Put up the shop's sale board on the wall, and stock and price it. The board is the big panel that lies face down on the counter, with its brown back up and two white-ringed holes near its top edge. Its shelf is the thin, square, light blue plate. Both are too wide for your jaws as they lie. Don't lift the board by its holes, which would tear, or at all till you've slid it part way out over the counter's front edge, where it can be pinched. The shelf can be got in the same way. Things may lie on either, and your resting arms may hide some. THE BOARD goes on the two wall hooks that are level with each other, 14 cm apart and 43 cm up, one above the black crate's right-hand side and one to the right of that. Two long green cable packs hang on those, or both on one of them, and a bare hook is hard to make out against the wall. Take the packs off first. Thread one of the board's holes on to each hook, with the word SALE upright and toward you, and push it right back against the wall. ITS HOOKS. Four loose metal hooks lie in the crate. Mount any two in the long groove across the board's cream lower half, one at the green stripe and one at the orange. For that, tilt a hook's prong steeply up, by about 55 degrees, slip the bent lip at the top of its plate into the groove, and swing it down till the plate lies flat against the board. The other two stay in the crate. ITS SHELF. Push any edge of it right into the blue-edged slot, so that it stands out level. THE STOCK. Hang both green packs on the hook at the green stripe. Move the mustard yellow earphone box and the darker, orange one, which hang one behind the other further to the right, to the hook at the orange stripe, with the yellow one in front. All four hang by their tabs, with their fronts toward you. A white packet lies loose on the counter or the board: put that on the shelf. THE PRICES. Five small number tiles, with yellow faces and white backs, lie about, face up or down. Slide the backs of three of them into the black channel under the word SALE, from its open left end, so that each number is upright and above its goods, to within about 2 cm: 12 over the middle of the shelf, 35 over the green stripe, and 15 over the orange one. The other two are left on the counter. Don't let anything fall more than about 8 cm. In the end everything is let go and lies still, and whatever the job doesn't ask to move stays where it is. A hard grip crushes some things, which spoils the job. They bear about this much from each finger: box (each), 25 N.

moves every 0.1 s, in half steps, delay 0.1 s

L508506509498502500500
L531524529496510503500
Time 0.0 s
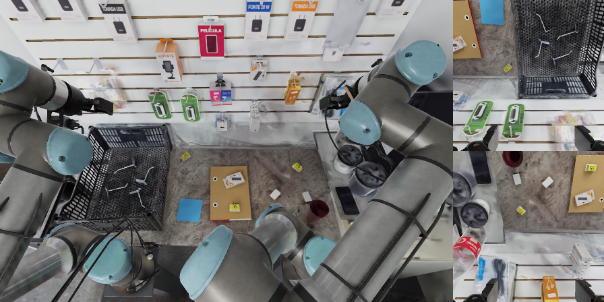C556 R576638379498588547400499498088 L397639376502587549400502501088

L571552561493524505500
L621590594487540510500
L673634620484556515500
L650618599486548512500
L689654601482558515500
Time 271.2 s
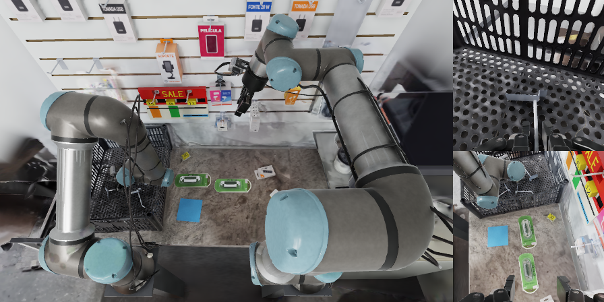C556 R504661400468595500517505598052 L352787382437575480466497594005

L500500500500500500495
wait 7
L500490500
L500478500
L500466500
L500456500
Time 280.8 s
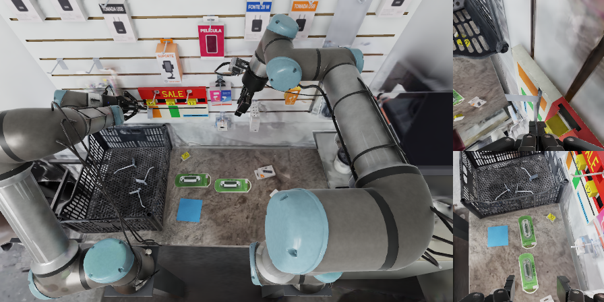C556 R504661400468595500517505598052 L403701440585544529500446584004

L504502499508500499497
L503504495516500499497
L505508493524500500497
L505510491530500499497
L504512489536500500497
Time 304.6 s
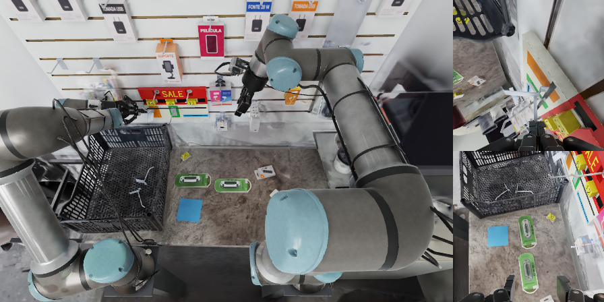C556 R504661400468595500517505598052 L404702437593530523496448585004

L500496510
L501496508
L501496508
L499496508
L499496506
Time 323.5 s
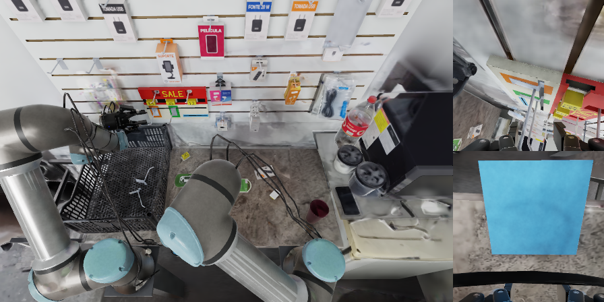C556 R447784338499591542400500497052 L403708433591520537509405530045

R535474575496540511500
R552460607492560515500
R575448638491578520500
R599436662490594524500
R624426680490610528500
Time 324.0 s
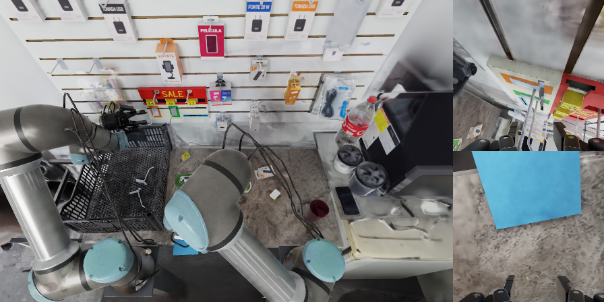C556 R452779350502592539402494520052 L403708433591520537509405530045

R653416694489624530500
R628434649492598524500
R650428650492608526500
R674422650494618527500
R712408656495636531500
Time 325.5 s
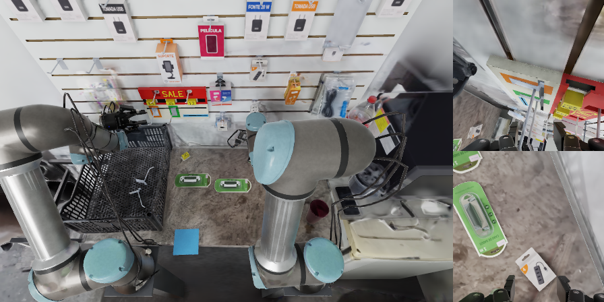C556 R534743404511598514551483584052 L403708433591520537509405530045

R687430494501608520500
R687430480501610520500
R679430467501610520500
R681430456501614520500
R674430449503612520500
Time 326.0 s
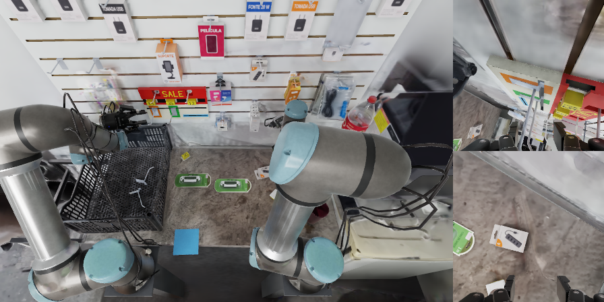C556 R564732402506599509592490539052 L403708433591520537509405530045

R657436446503604518500
R633446446503590516500
R604456453502574514500
R573468464502554510500
R547480476501534506500
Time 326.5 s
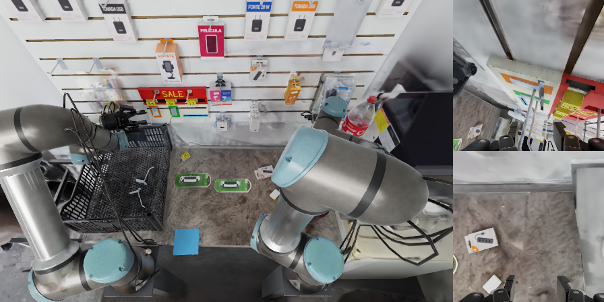C556 R585723395502600509600498492052 L403708433591520537509405530045

R526490486501520504500
R513496492500510502500
R505498495
hold
hold
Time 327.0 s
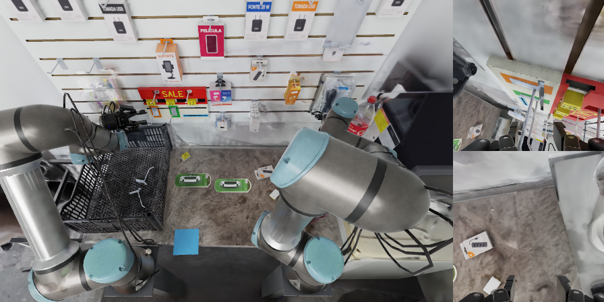C556 R588722393502600509599500484052 L403708433591520537509405530045

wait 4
L502496498502500502500
L501484492507500503500
L501466482513500508500
L501444469521502515500
L501422453530504522500
L500406435537506528500
L502394415544508533500
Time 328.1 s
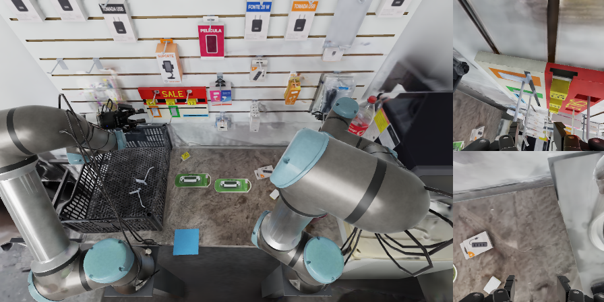C556 R588722393501600509599500483052 L403701429590523538516403521045

L505388396551510538500
L510388375556512544500
L513394356558514547500
L516406337561516551500
L520420325561520553500
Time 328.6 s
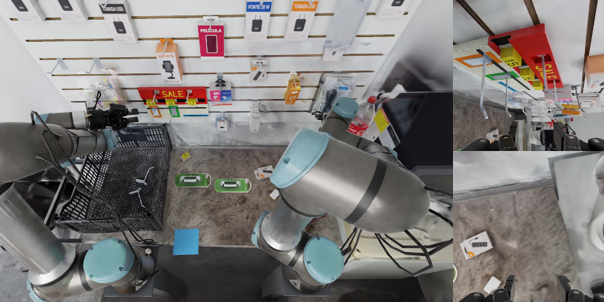C556 R588722393501600509599500483052 L404685415587530540534406496045

L524438314561522553500
L525458307559524553500
L527478307557526552500
L528496311555528550500
L527512319550528547500
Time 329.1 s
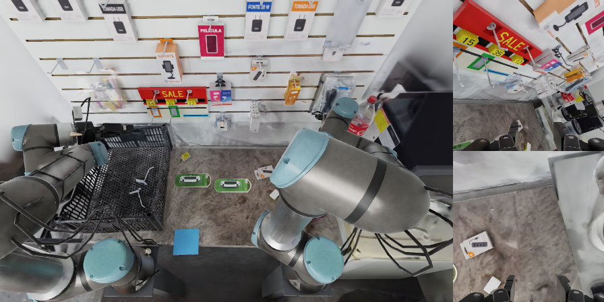C556 R588722393501600509599500483052 L408676384581541541557428461045

L526524334546528543500
L525532352541526538500
L520536375536522533500
L516534400529518528500
L511528427519514519500
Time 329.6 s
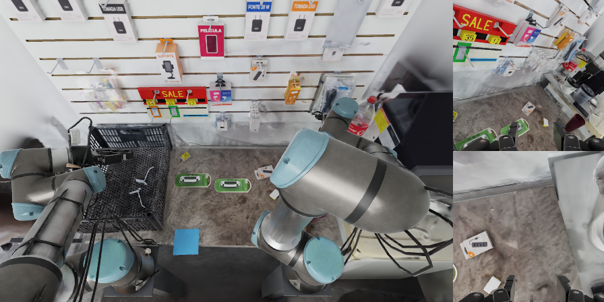C556 R588722393501600509599500483052 L411679362577548541562451439045

L507518454512508512500
L504512473507504507500
L502506486
L501504492
L499502496
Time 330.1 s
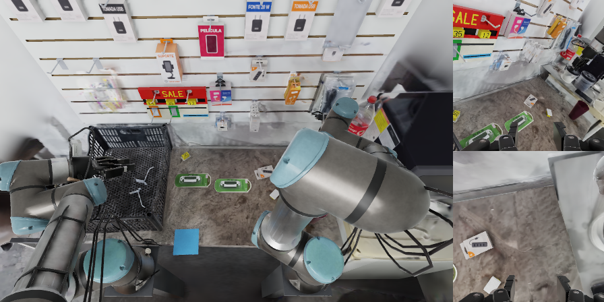C556 R588722393501600509599500483052 L412682356576550541563458434045

hold
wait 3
L501504504498502502500
L502520514493506505500
L506544527486510512500
L511572545477518522500
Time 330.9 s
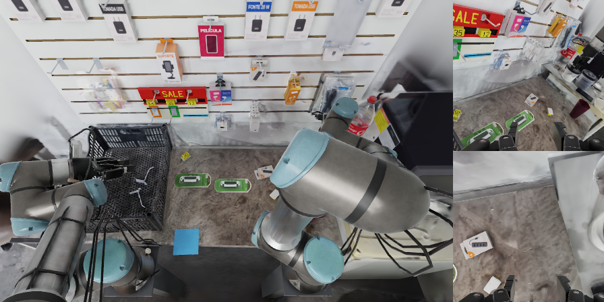C556 R588722393501600509599500483052 L412683356576551540563458434045

L516604562469524533500
L522636575461532545500
L530666586456540556500
L539692593454548568500
L550714597456556578500
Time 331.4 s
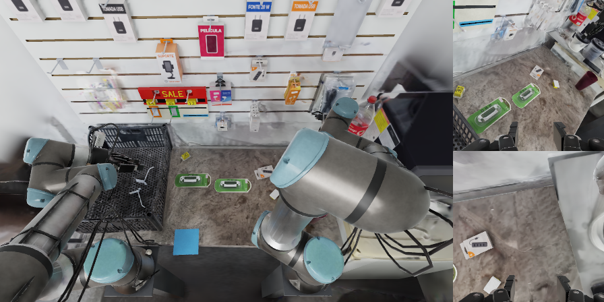C556 R588722393501600509599500483052 L415699365569570520562459433045

L558730598460562588500
L549680575471550570500
L555684574475554573500
L562688573480560578500
L573704577486568587500
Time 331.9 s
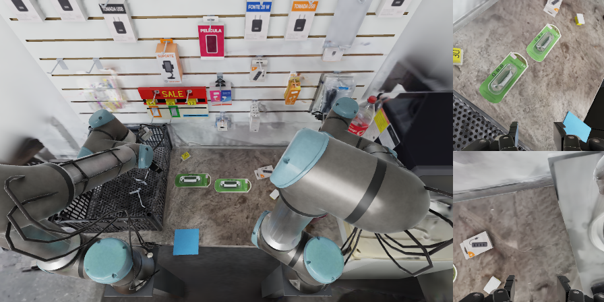C556 R588722393501600509599500483052 L422729378537592489556468423045

L584712580491576593500
L594710578497580594500
L599696573505580590500
L602678565510578584500
L600656555514572575500
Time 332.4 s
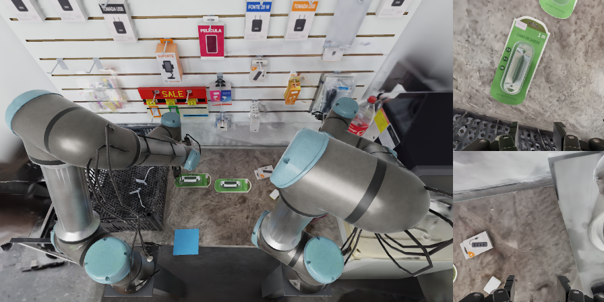C556 R588722393501600509599500483052 L434760390486597480534486407045

L593632546514564563500
L581604536514554550500
L563576524510540535500
L543548515508526523500
L526528508504514513500
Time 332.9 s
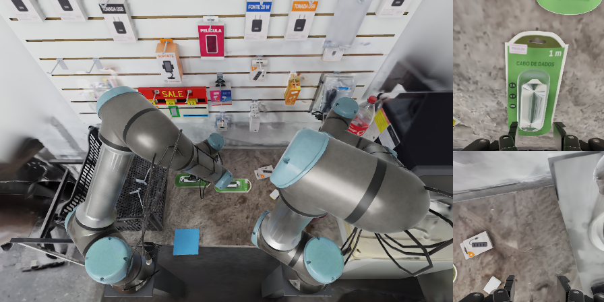C556 R588722393501600509599500483052 L447779397451587497504499400045

L515514504501508506500
L508508501
L504504499
L504504499
hold
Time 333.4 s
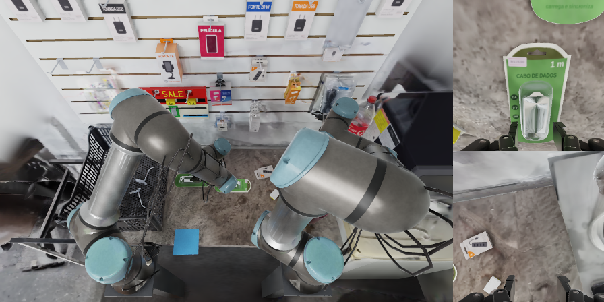C556 R588722393501600509599500483052 L448781397449586499501500400045

hold
hold
hold
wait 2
L492508499500500500518
L486520500500500500518
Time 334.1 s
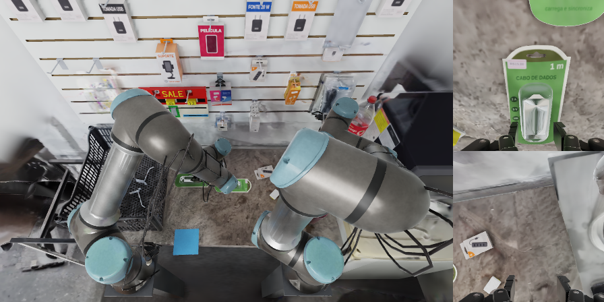C556 R588722393501600509599500483052 L449781397449586499500500400045

L484522501502500500518
L478530500500500502518
L476534500500500502505
L478532500
L476534500
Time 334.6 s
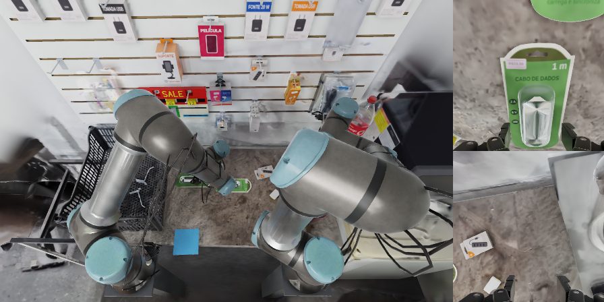C556 R588722393501600509599500483052 L446785397449586500500500400063

L476534500
L478532500
L482524499500500500460
L488516500500500500460
L492508499500500500460
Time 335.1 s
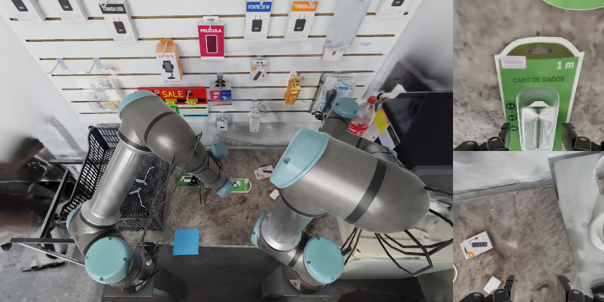C556 R588722393501600509599500483052 L444790397448586500500500400063

L494504501
L496502501500500500460
L496502501500500500460
L496502501500500500460
L496502499500500500460
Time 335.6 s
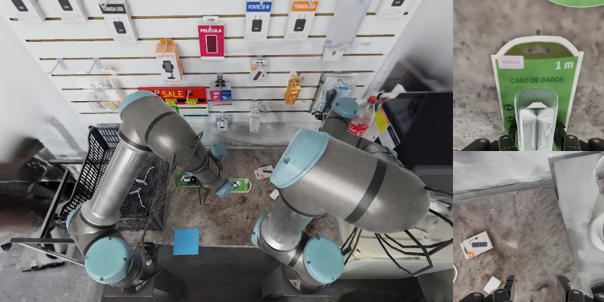C556 R588722393501600509599500483052 L444790397449586500500500400045

L496502499
L496502499
L496502499
L496500499
L496488499
L496476499
L496474499
L498464500
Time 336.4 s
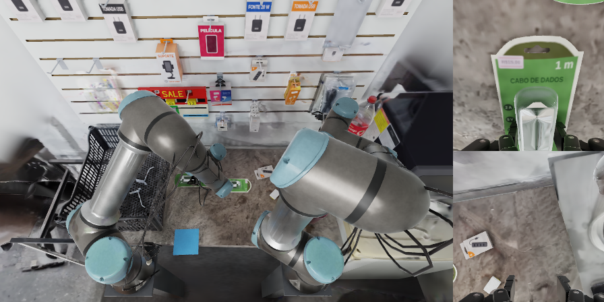C556 R588722393501600509599500483052 L443790397449586500500500400045

L500458502
L500460502
L500456502
L498454502
L498460500
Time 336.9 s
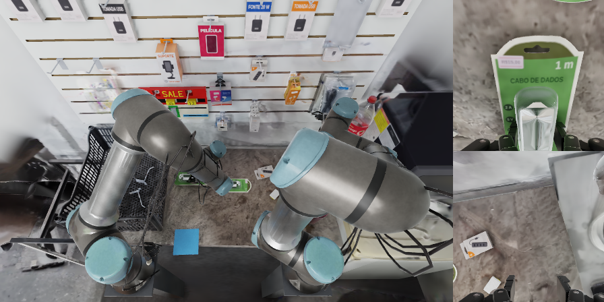C556 R588722393501600509599500483052 L443784397449586500500499400045

L498470500
L498480500
L500488500
L500492500
L500496502
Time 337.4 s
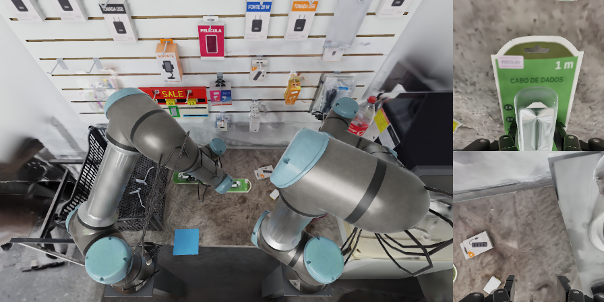C556 R588722393501600509599500483052 L443780397449586500500499400045

hold
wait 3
L502496502504496497490
L507482503513488492490
L511460504525474482490
L515432506540458471490
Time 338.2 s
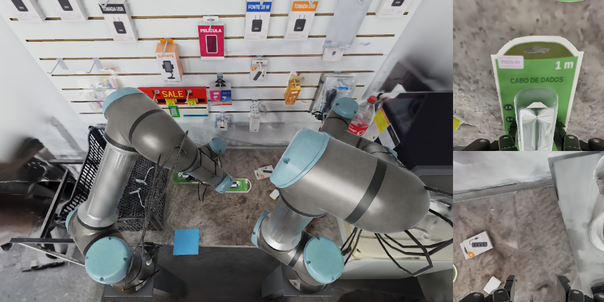C556 R588722393501600509599500483052 L443779397450586500502502400045

L517406507552442457490
L519382505562428447490
L517364503567418436490
L514352498566412431490
L509348492563412425490
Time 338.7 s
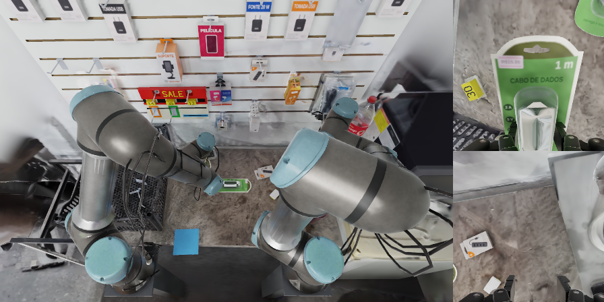C556 R588722393501600509599500483052 L446763399470594515539526412045

L504352487557416424490
L499364484547424428490
L495384483538436437490
L495412485527452451490
L496444487517470469490
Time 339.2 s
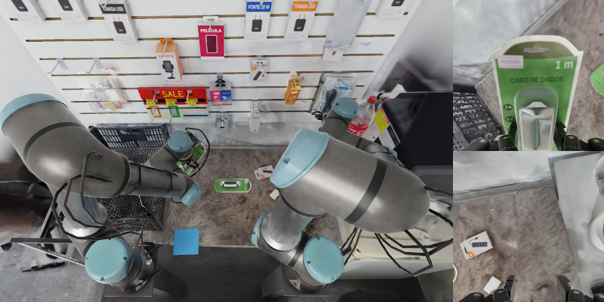C556 R588722393501600509599500483052 L447744397494595532576525440045

L496468490509482482490
L499484494505492491490
L499494496501496496490
hold
hold
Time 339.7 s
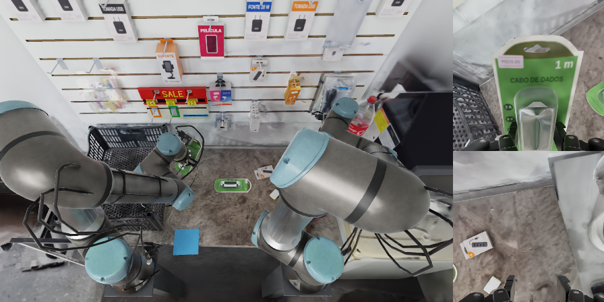C556 R588722393501600509599500483052 L446738396500593537584520450045

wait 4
L492496503502494498490
L474488512506476489490
L447476523511454480490
L420464531517430469490
L402456534520416462490
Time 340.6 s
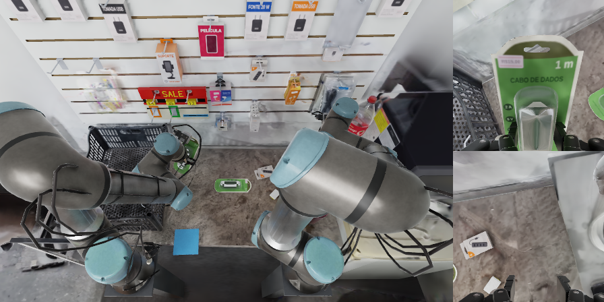C556 R588722393501600509599500483052 L443737397501592539589517458045

L400454532522416460490
L415462524519428467490
L440472516512450476490
L463484510508470487490
L479490505505484493490
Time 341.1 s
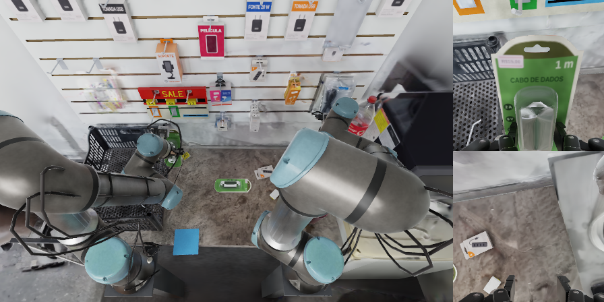C556 R588722393501600509599500483052 L431731401500588548600502495045

L490496504502492498490
L494498501
hold
hold
hold
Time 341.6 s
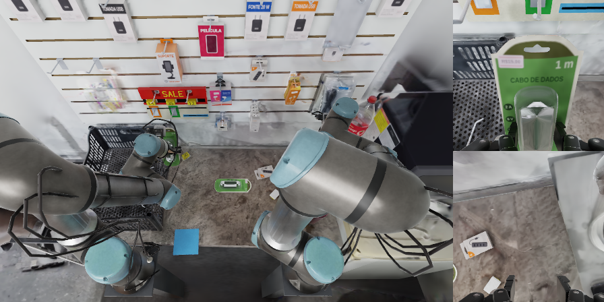C556 R588722393501600509599500483052 L429730402500587549600500501045

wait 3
L500492510
L499486520
L500486522
L498482527
L497480531
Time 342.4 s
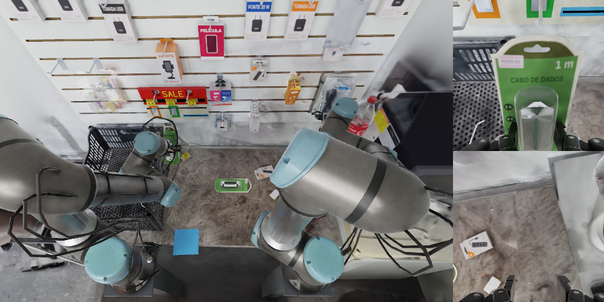C556 R588722393501600509599500483052 L428729403499587549600500501045

L496482527
L496490527
L499496529
L499500520
L500504514
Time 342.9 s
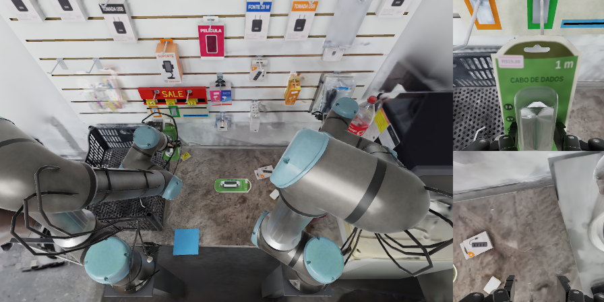C556 R588722393501600509599500483052 L428727408499587549600500501045

L502508514
L505514515
L506520523506500499490
L508524527510500498490
L507528533516500499490
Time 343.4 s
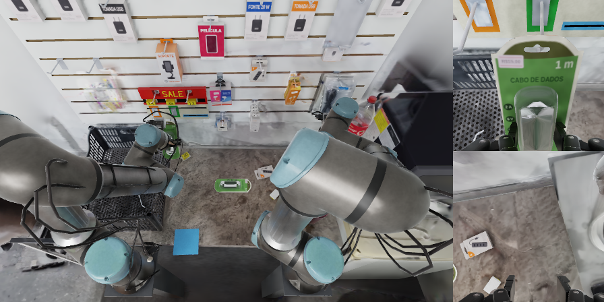C556 R588722393501600509599500483052 L428728410499587549600500501045

L508528535522500500490
L506526527518500501490
L506524527520500501490
L505524530522500500490
L503522534526500500490
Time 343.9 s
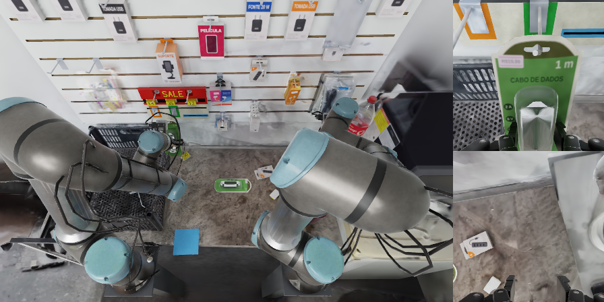C556 R588722393501600509599500483052 L429732415499582557600500501045

L502520538528500499490
L503516542528500499490
L503514544526500500490
L503512546524500500490
L502508538518502501490
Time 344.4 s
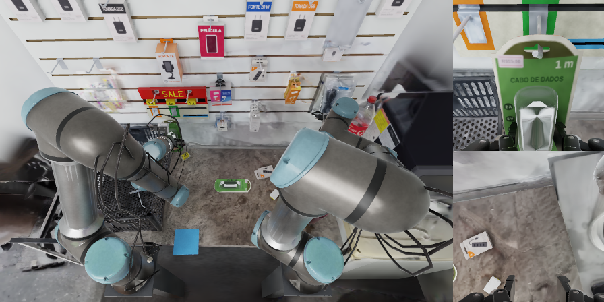C556 R588722393501600509599500483052 L430734421499573568600500501045

L502508538518502501490
L502508536516500501490
L500508538516500501490
L500506536516500499490
L500506535514500500490
